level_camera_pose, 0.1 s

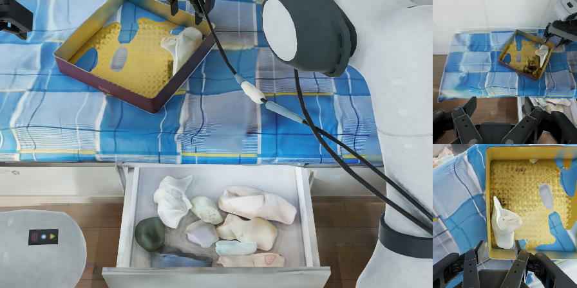R -64 729 854, -1 100 2, -87 -2 49, 60. L -332 508 552, 1 88 48, 100 0 -2, 89. Camera 851, 0 82 57, 100 0 0
R484682464499600502413498549060 L417627388501588548600500498089

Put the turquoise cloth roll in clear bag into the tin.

R487682451500600501416500554054
